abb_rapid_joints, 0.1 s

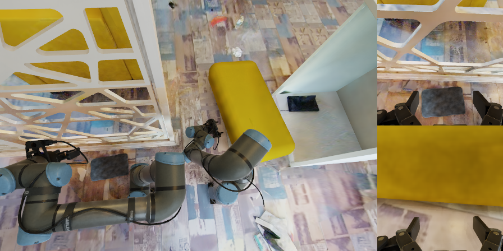R joints -51 -107 -135 -57 40 126, 455 -319 37, 23 -81 -54, -96 -27 0, 87. L joints -1 -61 -102 -106 62 86, 267 517 427, 50 -1 -87, 3 -100 3, 87. Camera 71 -1 1217, 33 -6 -94, -9 -100 4
T_ROB_R: MoveAbsJ [-51.0,-107.0,-135.0,-57.0,39.8,126.3], vmax, fine, tool0;
T_ROB_R: g_MoveTo 87.1;
T_ROB_L: MoveAbsJ [-1.3,-61.4,-102.1,-105.8,61.9,86.0], vmax, fine, tool0;
T_ROB_L: g_MoveTo 87.5;

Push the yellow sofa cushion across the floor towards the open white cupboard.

T_ROB_R: MoveAbsJ [-50.7,-108.1,-135.5,-56.2,39.9,127.0], vmax, fine, tool0;
T_ROB_R: g_MoveTo 87.6;
